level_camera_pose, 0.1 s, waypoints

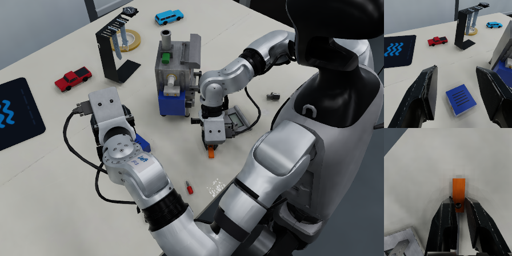R 48 697 481, 1 95 -31, -100 -1 -5, 14. L -168 496 428, -35 31 89, 93 -1 37, 44. Camera 711, 0 79 61, 100 0 0
R512674370501595469400499495014 L458624357465531589593499537044

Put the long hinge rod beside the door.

R512674370501595468400500494037 L458624357465531589593499537045
